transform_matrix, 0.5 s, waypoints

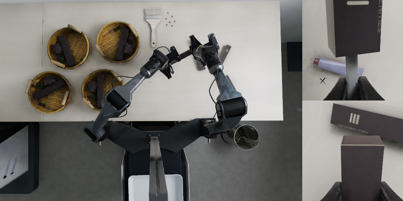R 412 -223 116, 34 8 -94, -83 -44 -34, 27. L 340 -63 85, 8 -14 -99, -90 -44 -1, 9. Camera 110 2 1146, 4 1 -100, -3 -100 -1
right matrix: 0.437 -0.833 0.340 0.412 -0.895 -0.439 0.075 -0.223 0.087 -0.338 -0.937 0.116; gripper: 0.027
left matrix: 0.434 -0.897 0.081 0.340 -0.887 -0.441 -0.137 -0.063 0.159 -0.012 -0.987 0.085; gripper: 0.009

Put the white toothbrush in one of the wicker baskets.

right matrix: 0.436 -0.832 0.343 0.440 -0.896 -0.438 0.075 -0.284 0.088 -0.340 -0.936 0.126; gripper: 0.024
left matrix: 0.435 -0.896 0.085 0.316 -0.886 -0.443 -0.139 -0.012 0.162 -0.015 -0.987 0.080; gripper: 0.000
